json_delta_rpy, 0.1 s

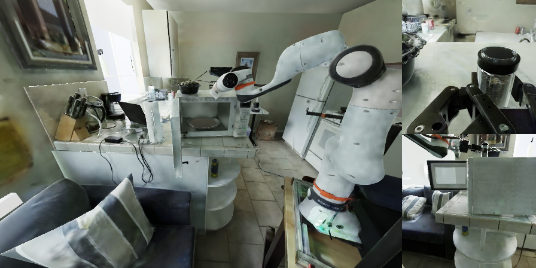R 687 -275 674, 55 -81 -20, -83 -56 0, 44. Camera 269 670 775, 46 -79 -41, -86 -51 1

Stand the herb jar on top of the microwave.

{"arm": {"position": {"x": -0.2, "y": -0.1, "z": 0.5}, "grip": 0.04}}
